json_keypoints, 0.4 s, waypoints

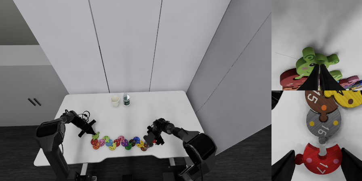R 230 -167 45, -3 5 -100, 83 56 0, 61. L 303 268 27, -19 -51 -84, 67 -69 27, 0. Camera -81 -15 880, 69 -4 -72, -5 -100 1
{"right": {"points": [234.0, -173.2, 164.5, 196.6, -189.8, 44.7, 263.3, -144.4, 44.8]}, "left": {"points": [325.8, 329.1, 127.0, 309.9, 260.7, 29.2, 296.4, 274.5, 23.8]}}

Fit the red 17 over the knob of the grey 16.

{"right": {"points": [235.0, -170.9, 159.0, 200.7, -184.5, 39.5, 258.9, -145.4, 39.0]}, "left": {"points": [324.2, 329.3, 124.0, 307.7, 262.4, 25.2, 294.3, 276.3, 20.0]}}
